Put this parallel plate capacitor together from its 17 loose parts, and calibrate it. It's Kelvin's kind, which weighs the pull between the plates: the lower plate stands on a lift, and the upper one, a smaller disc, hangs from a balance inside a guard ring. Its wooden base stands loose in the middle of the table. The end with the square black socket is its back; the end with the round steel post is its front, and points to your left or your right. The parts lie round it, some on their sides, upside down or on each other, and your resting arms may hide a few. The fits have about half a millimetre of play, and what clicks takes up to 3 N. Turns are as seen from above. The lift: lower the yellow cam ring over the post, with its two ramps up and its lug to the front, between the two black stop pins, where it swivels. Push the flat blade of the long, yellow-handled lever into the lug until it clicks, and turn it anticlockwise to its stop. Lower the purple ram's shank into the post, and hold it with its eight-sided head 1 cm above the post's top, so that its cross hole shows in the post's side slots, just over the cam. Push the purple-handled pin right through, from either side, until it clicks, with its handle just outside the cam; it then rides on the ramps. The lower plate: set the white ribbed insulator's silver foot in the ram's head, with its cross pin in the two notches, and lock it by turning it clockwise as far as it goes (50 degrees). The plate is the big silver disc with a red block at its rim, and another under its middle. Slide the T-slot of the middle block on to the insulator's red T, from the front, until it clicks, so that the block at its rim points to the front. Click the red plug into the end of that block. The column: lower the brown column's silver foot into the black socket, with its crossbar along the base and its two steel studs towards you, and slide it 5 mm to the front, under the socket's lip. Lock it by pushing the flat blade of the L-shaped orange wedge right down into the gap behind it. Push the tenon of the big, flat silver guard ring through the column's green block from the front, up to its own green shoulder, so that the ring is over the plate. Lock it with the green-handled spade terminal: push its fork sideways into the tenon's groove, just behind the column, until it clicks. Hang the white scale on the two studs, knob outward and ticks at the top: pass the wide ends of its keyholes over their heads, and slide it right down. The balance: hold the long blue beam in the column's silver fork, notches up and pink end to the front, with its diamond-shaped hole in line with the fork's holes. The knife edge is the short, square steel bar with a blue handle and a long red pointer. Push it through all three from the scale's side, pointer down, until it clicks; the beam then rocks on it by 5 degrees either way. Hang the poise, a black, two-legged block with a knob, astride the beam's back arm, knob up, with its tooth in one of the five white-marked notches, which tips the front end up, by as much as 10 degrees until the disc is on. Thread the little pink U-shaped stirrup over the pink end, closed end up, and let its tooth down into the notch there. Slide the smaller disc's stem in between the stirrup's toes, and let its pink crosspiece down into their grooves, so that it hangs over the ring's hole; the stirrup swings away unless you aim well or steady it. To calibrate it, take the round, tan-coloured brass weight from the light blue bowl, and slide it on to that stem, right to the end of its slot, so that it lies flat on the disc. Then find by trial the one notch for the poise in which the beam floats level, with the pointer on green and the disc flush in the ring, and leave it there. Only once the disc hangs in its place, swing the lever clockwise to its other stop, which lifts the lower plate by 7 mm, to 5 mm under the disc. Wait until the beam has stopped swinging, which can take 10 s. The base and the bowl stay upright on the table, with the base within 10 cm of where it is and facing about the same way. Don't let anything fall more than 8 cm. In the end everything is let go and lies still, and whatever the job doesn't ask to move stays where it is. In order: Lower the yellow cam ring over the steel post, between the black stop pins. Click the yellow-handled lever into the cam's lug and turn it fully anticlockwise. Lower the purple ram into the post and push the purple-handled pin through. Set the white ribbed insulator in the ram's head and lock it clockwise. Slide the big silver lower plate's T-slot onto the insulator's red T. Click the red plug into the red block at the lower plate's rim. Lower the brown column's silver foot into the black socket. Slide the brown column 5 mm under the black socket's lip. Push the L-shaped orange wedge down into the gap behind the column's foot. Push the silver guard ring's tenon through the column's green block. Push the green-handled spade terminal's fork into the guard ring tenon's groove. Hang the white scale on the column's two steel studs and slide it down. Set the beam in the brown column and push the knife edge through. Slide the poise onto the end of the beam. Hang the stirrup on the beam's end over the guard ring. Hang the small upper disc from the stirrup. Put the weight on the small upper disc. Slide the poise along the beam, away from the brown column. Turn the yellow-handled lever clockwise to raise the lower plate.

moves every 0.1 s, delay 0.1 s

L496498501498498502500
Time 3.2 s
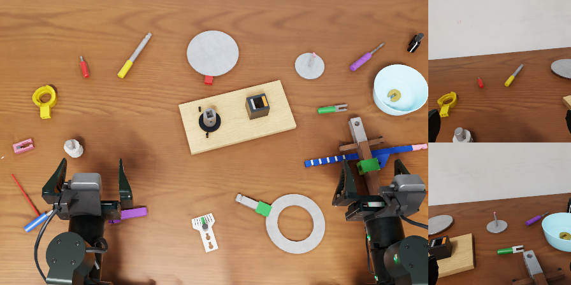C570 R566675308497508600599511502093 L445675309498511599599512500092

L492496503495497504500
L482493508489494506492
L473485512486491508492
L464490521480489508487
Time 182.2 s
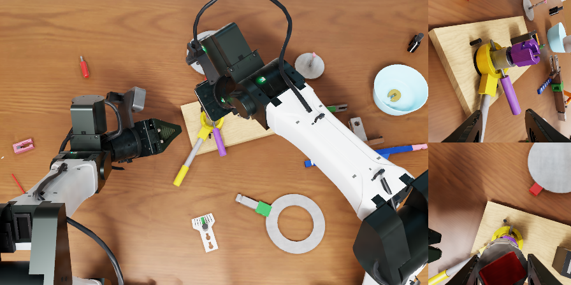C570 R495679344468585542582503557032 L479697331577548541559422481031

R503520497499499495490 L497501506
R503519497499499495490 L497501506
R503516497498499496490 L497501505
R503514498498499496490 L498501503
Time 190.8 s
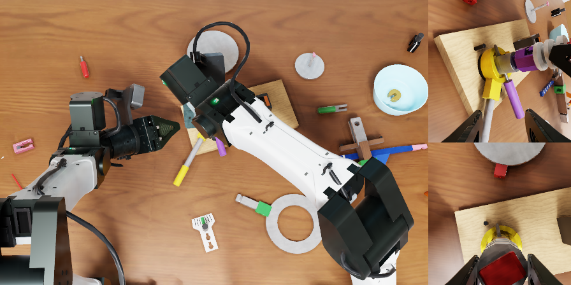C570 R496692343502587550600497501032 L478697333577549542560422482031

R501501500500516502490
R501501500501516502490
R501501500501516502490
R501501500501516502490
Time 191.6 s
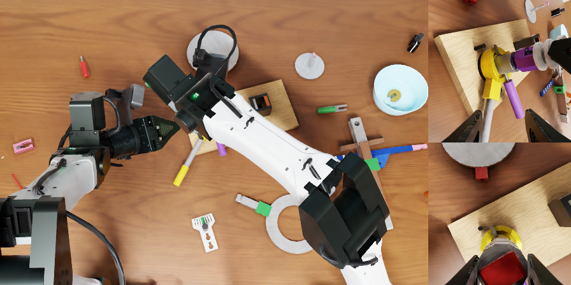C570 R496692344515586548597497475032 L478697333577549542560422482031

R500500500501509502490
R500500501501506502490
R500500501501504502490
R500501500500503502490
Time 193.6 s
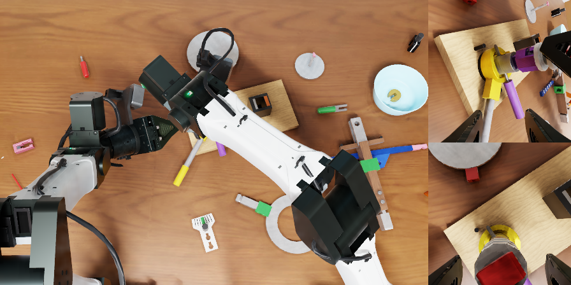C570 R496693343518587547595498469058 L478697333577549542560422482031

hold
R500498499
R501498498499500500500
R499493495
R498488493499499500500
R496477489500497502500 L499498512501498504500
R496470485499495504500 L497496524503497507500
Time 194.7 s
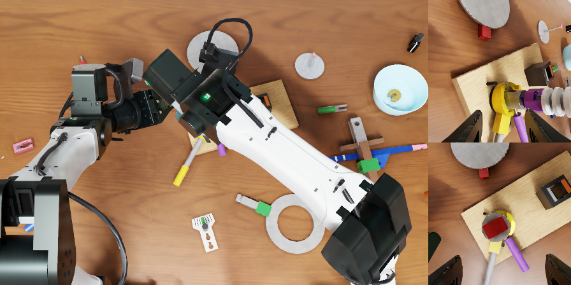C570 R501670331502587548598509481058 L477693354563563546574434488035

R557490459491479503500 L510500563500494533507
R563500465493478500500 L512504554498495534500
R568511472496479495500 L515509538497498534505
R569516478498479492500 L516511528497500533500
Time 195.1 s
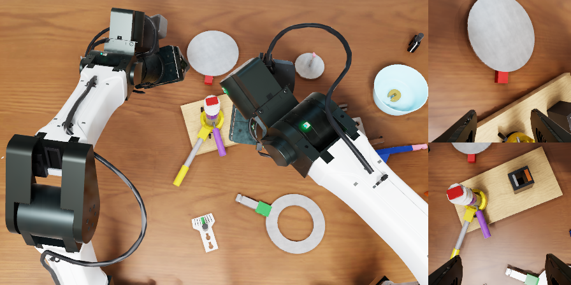C570 R525664321492588547599511496058 L484695369539583540591460493042

R571520484499483491500 L518515515496502532505
R572522489501487490500 L519518509496504531500
R573523490502493491500 L517520501495505528500
R573524489503497493500 L516522497495506525500
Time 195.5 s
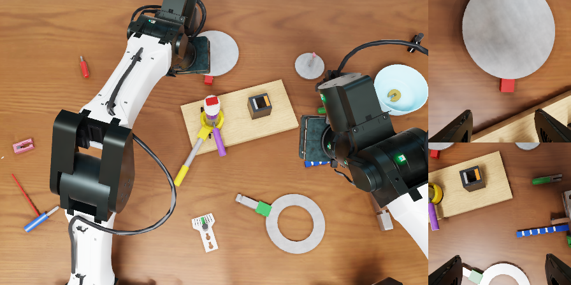C570 R553666318498584554600503499058 L492700369517594529598485490045

R565525487502501495500 L511518496497505518500
R556527484500502496500 L510514497499505513500
R539525486498502499500 L505507498500503508500
R527523489498503500500 L503504500501503506500
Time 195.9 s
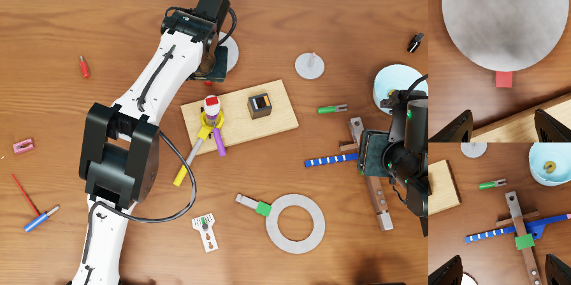C570 R572668314507581559600498490058 L494704368508596525599495488045

R511519494497500502500 L502502500501502505500
R502518496496498502500 L502503500501502504500
R497517498495497503500 L502504500501502504500
R497517498495498503500 L503504499501502503500
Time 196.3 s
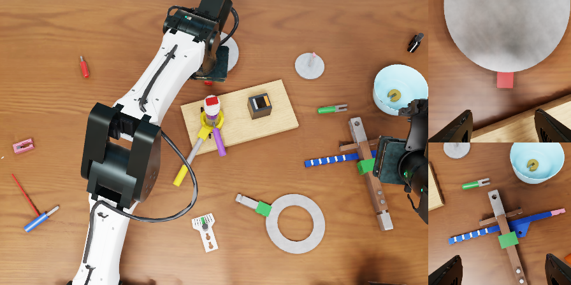C570 R575669313508579560599498489058 L494704368506596526599497487045

R497517498495498503500 L503503499500502503500
R498517498495499503500 L502502500
R498514499496499502500
R498509500497499501500
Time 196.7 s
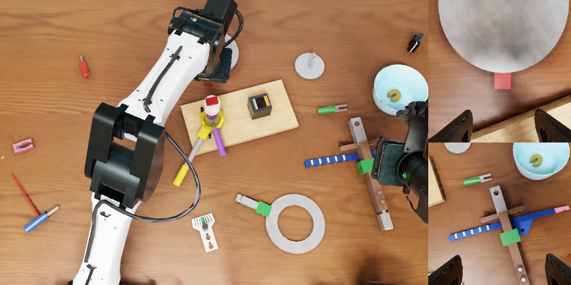C570 R575672312506581558599499490058 L495705368505597526599499486045

R499505500
R500502500
hold
hold
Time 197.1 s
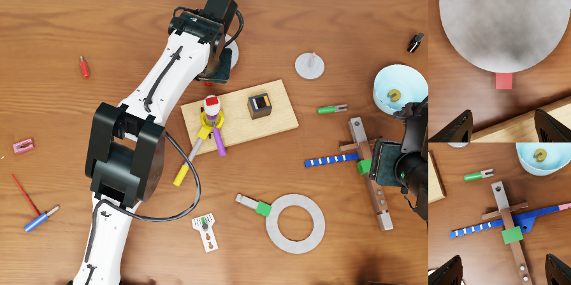C570 R574673312506582557600500491058 L495705368504597526599499486045

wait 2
L498506502
L497512504
L497520506
L497527506
L497529504
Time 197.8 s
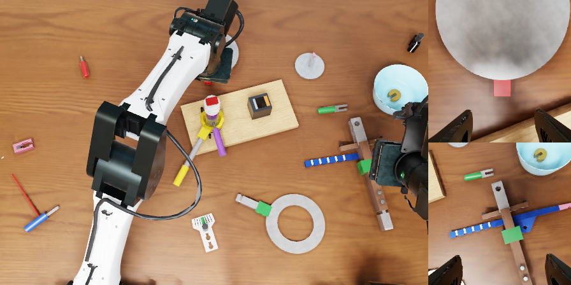C570 R574673312506582557600500491058 L496708370505596527599499485045

L497529502
L496526500
L495524499
L494520497497499501500
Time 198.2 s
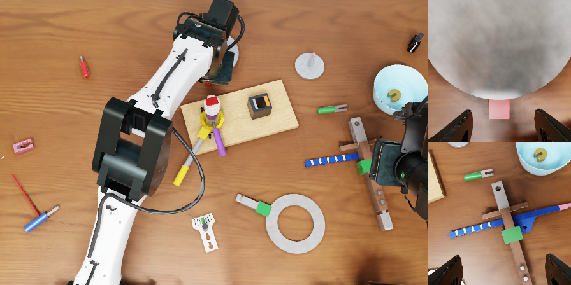C570 R574673312506582557600500491058 L497714372505596528599499484045

L494518497497499501500
L494514497
L494511497
L495509498
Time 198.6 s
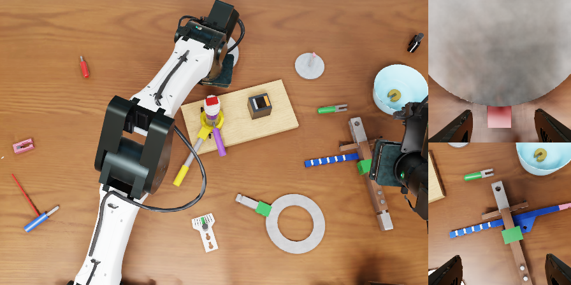C570 R574673312506582557600500491058 L497716371505596526599499484045

L495509498
L494509498
L494509498
L494509497
L495506498
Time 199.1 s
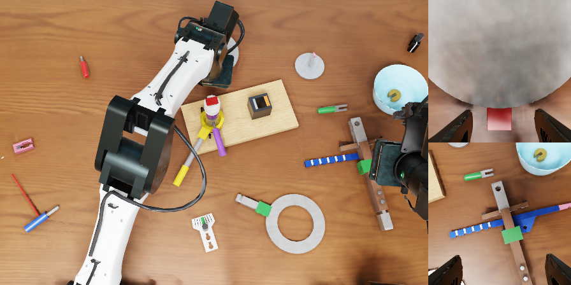C570 R574673312506582557600500491058 L496718371504596526599500484045

L496503499
L498501500
hold
hold
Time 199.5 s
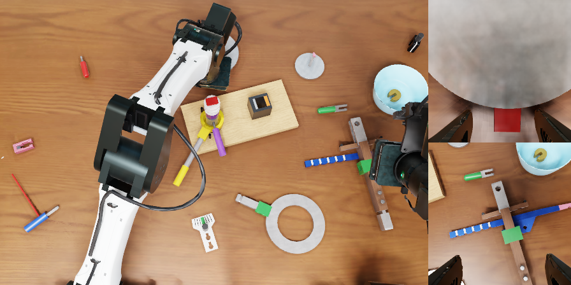C570 R574673312506582557600500491058 L495719371504597525599500485045

hold
L501499500500500500460
L501499500500500500460
L501499500500500500478
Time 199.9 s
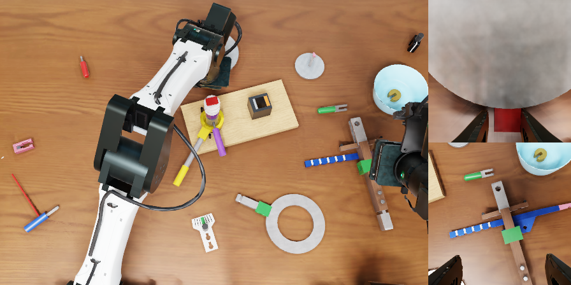C570 R574673312506582557600500491058 L495719371504597525599500485019

L501499500501500500483
L500499500501500500483
L500499500500500500483
hold
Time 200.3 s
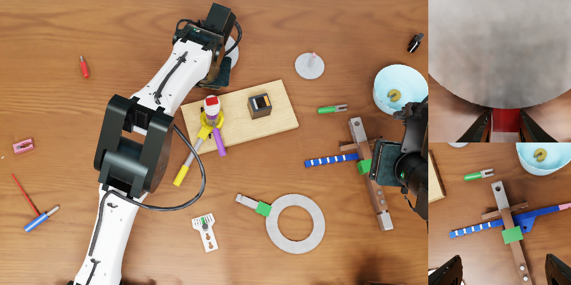C570 R574673312506582557600500491058 L495719371504597525599500485019

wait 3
R490503505500497505500 L501497500
R480506509500494510500 L501495500
R461512518499489518495 L501489500
R446515523498486525495 L502484501501501499490
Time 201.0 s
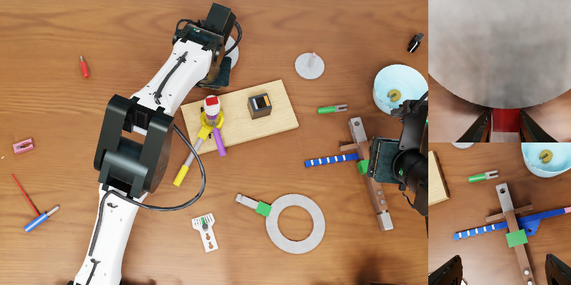C570 R570675317496582557600508496055 L495719371504597525599500485019

R429520526495482533491 L500474503502503499490
R418522526492479539493 L499464504503506499490
R413521522491477542491 L494449504506513499490
R411518518490476544494 L489434506509519498490
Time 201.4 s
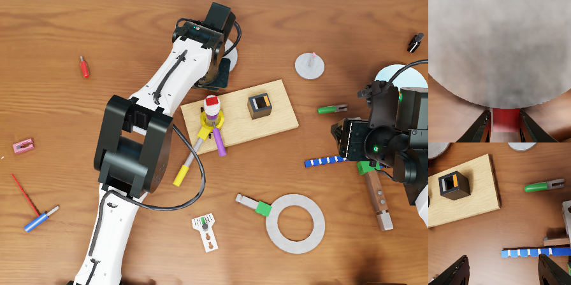C570 R551683328463578551592536512045 L493717368502598520598502481019

R415515511489475544491 L480418501512528498490
R420515505487475543494 L473408495513535498490
R431514498487476540491 L468411483512542499490
R439512494488476537494 L467420474511547501490
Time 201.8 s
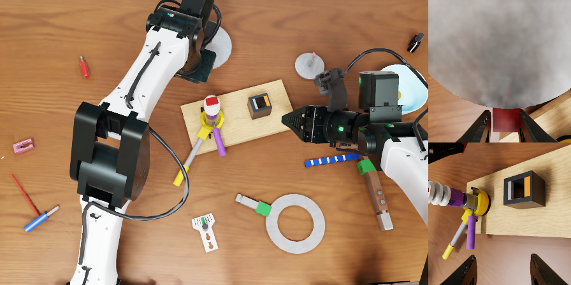C570 R527695335423556531563573527032 L481695365509596525587505451019

R451511489488479531500 L470438462508550501490
R461510487488482526500 L474450456506552501490
R472503490491487519500 L482465450503550499490
R479501494494490513500 L487474449502548497490
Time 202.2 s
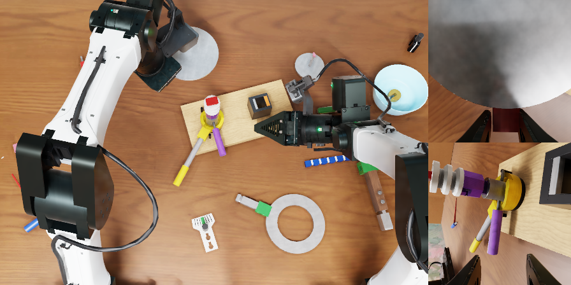C570 R518702332409539514542587525031 L468685350516597516557504418019

R485494498497493509500 L495483453502541495490
R488491500499495506500 L500489458501534494490
R491488502500496505500 L508494471502524494490
R491489502501497504500 L513497481503516494490
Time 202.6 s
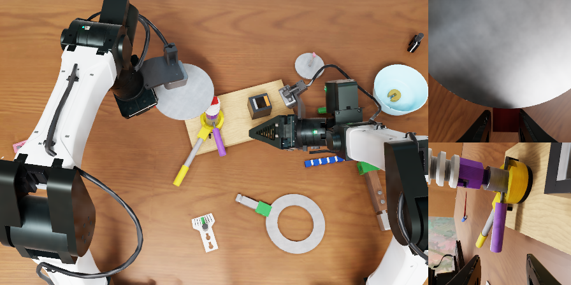C570 R516703331408537511538589524031 L465687338520598506530499405019

R491490502501497504500 L515498491503509494490
R492491502500497503500 L514500494502505495490
R493492501500497503500 L512500496502504496490
R496496501 L511500495502504497490
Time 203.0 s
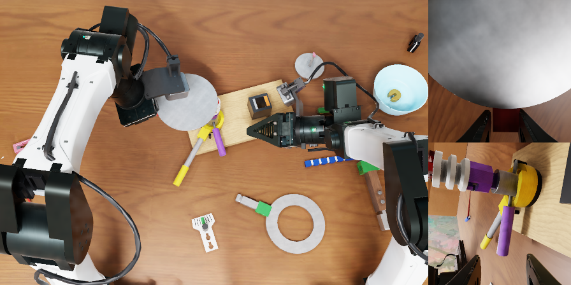C570 R515701332407534510536590527031 L467688338524597507528500404019

R498500499 L510499495501504498490
L509498495501504499490
L509498495501504499490
L508498495501504499490
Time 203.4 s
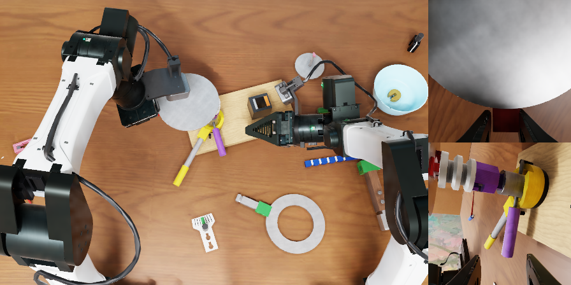C570 R514701332406533509534590526031 L467688338525597507527500404019

L508498495501503499490
L508498494500503499490
L507497495500503499490
L505497497
L502497498
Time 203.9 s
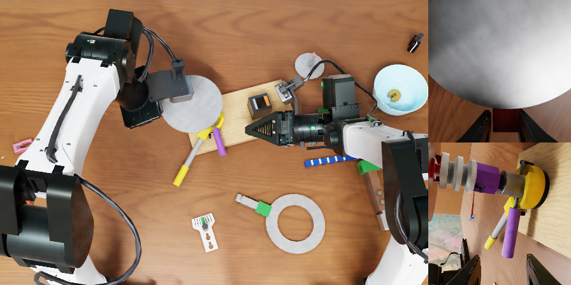C570 R514701332406533509534590526031 L469689337525597507525501403019

L501497498
L501497499
L501497500
L501497501
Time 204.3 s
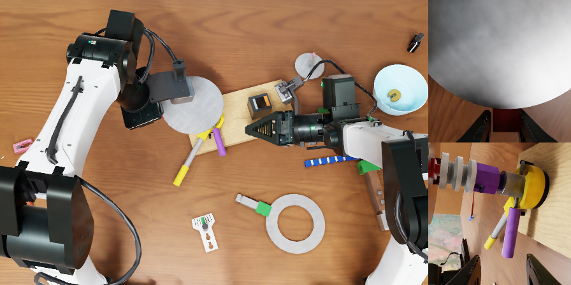C570 R514701332406533509534590526031 L469688337525597507524501403019

L501497501
L500497501
L500497501
L501497501
L501497501
L500497501
L502497500500499501490
L504497499
L505497501
L504497503
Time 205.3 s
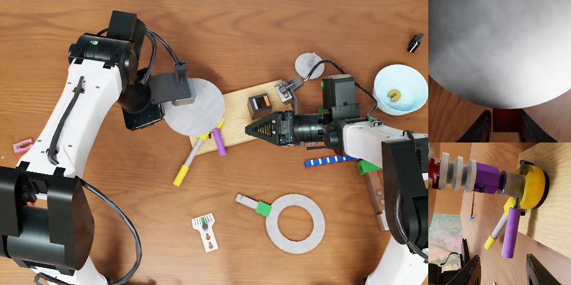C570 R514701332406533509534590526031 L470688336525597506523500403019

L501497504501497502490
L500497504501497502490
L499497504501497502490
L499497505501498502490
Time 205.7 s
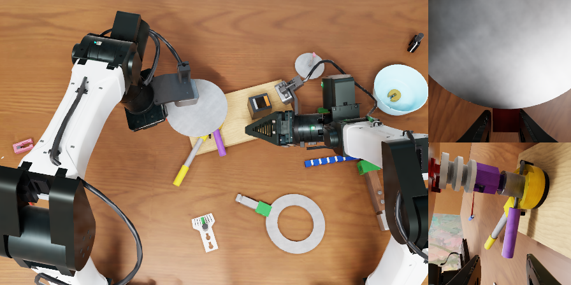C570 R514701332406533509534590526031 L471688335525597505523500403019

L498497505501498502490
L498497505
L499498505
L500499504
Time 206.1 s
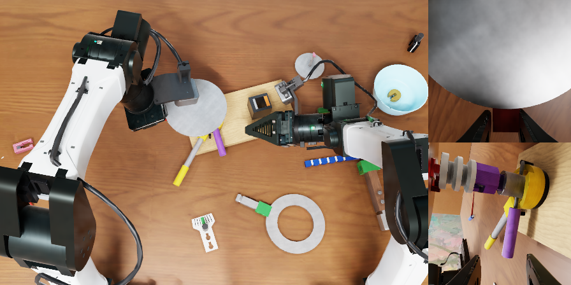C570 R514701332406533509534590526031 L471688335523597506524500403019

L500500502
hold
L500502500
L500502500
L500502500
L500502500
L500502500
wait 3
L501502500500499499490
L502502500500498499490
L502502500
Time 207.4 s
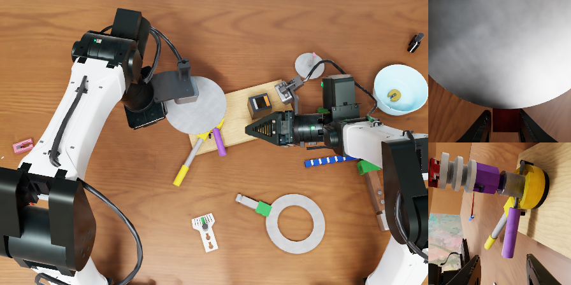C570 R514701332406533509534590526031 L471687336523597507525501403019

L502502500
L502502500
L503502500
L503502500
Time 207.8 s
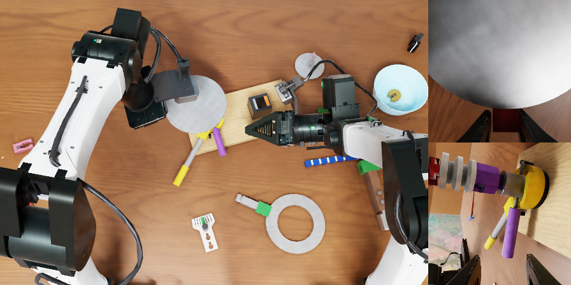C570 R514701332406533509534590526031 L471687336523597507526501403019

L504502500
L503502499
L502502499
L502502499
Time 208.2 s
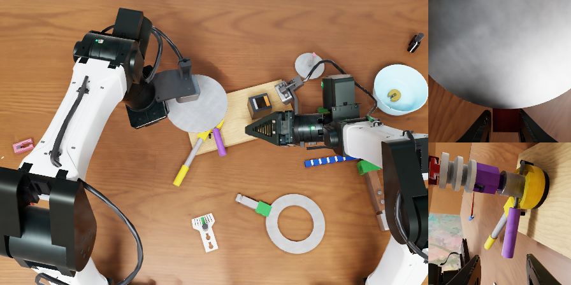C570 R514701332406533509534590526031 L471687336523597508526501404019

L502502499
L503502499
L502502499
L502502500
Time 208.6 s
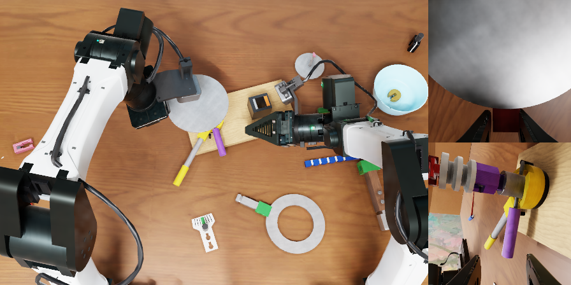C570 R514701332406533509534590526031 L472687336523597508526501404019

L502502500
L503501500
L504500501
L503500501
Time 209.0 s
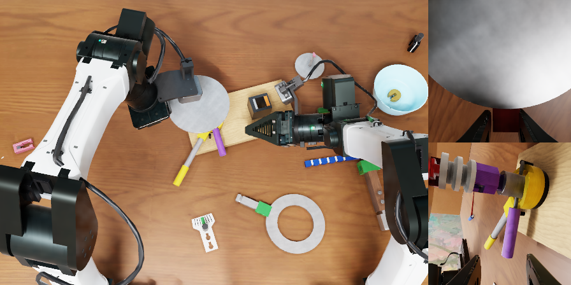C570 R514701332406533509534590526031 L472688336523597507526500404019

L502500501
L501499502
L501499501
L501499502
L501499502
L501499501
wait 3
L501500501
L502500502
L505500503
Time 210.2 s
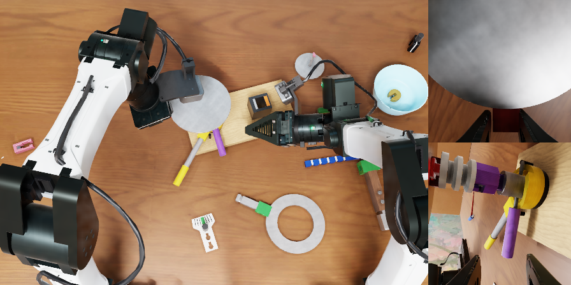C570 R514701332406533509534590526031 L473688337524597507526501404019

L507500503
L509501502
L509501502
L508501502
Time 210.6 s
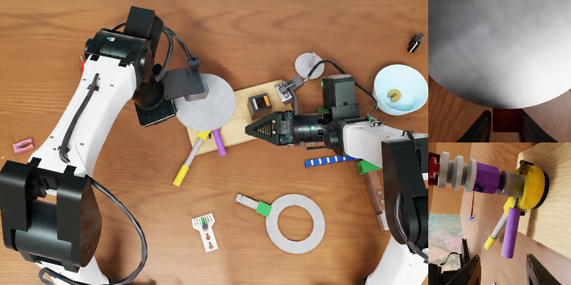C570 R514701332406533509534590526031 L477688338524597507526501403019

L507501503
L504501502
L505501502
L505500502
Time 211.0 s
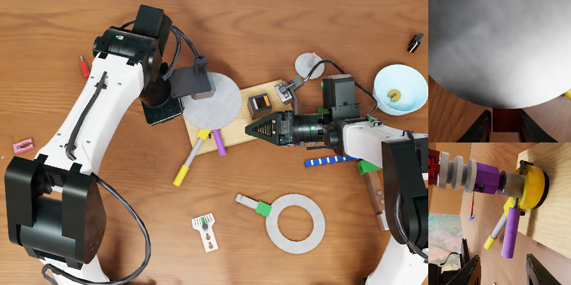C570 R514701332406533509534590526031 L479688338524597507526500403019

L504500502
hold
hold
hold
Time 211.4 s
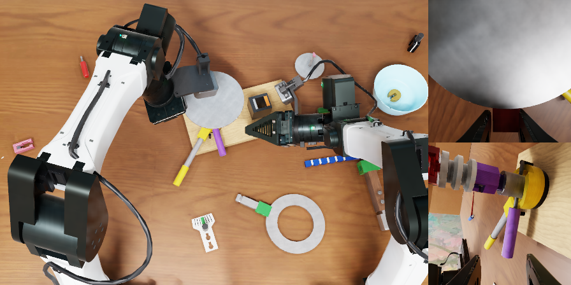C570 R514701332406533509534590526031 L479688339524597507526500404022

hold
L501500500499499500527
L501501500499500500527
L500501499500500500520
L497503498
L497503498
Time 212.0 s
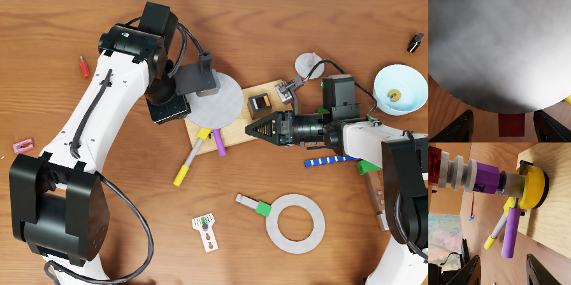C570 R514701332406533509534590526031 L480687339524597507526501404044

L497503498
L497503498
L497503498
L498503498
L498502498
L498501498
L498500499
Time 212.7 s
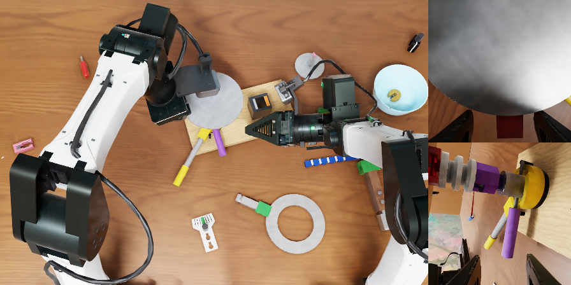C570 R514701332406533509534590526031 L480688339524597507526500404044

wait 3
L498497501
L497496501
L496490501
L495484501
L491478504502497499500
L488473510504494499500
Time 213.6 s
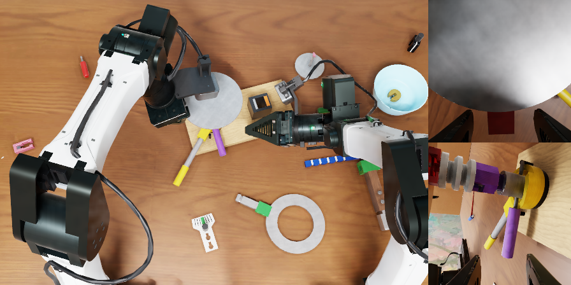C570 R514701332406533509534590526031 L479686338523597505528498404044

L480474522509485499500
L476474534513477499500
L463479546517464498500
L453483552519454497500
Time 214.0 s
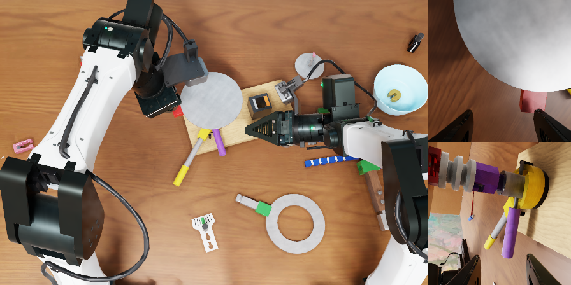C570 R514701332406533509534590526031 L473683347524595519544507410044

L441494549518445494500
L434505543515441491500
L431517537514439487500
L429523533515439485500
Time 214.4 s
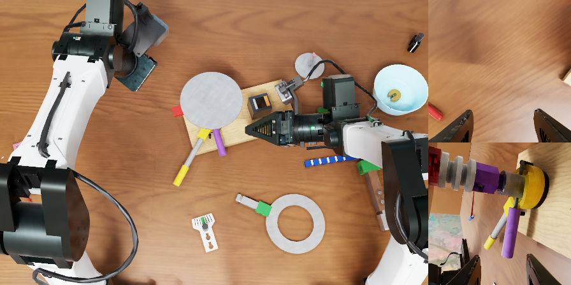C570 R514701332406533509534590526031 L456685366513584552585518450044

L429533523515442484500
L429541515515444484500
L436552500509452486500
L442559489504458488500
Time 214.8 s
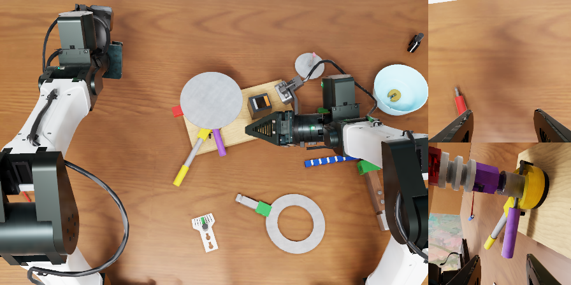C570 R514701332406533509534590526031 L436694375493569572600506503044

L457550485500469492500
L468538486499478496500
L479520491499487499500
L485511495499492500500
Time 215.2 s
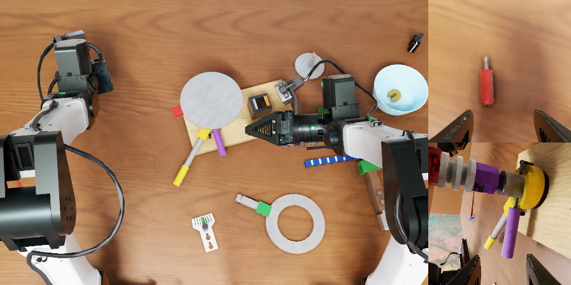C570 R514701332406533509534590526031 L428707371482570569596498526044

L489506497499494501500
L490506498499495501500
L490506498499495502500
L491506498498496502500
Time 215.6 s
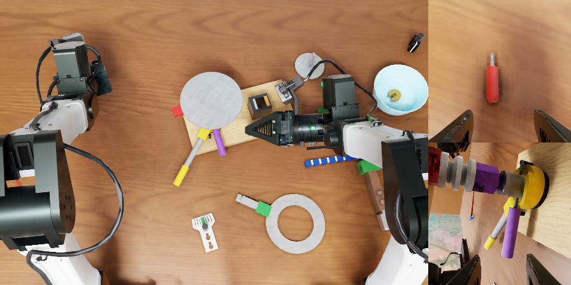C570 R514701332406533509534590526031 L427707371481570569596498528044

L492506497498496501500
L494503498
L497501499
hold
